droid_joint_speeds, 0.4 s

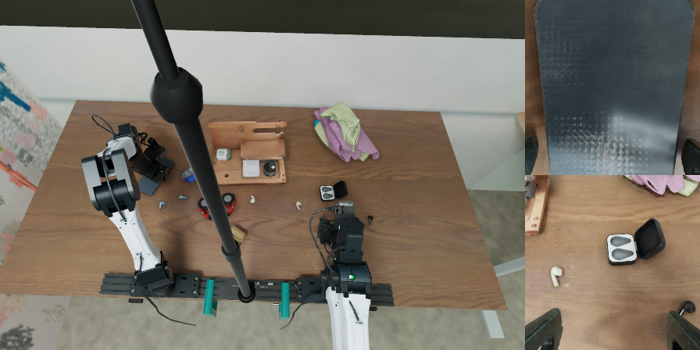R joints 0 9 18 -42 0 0, 194 -255 147, 83 -3 -56, -3 -100 2, 62. L joints 19 122 81 -42 7 43, 395 377 18, 16 -6 -98, -40 -92 -1, 88. Camera -152 -36 1001, 49 0 -87, 3 -100 1

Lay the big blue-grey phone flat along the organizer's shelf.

[0.00, 0.00, 0.00, 0.00, 0.00, 0.00, 0.31, 0.00, 0.00, 0.00, 0.00, 0.00, 0.00, 0.02]
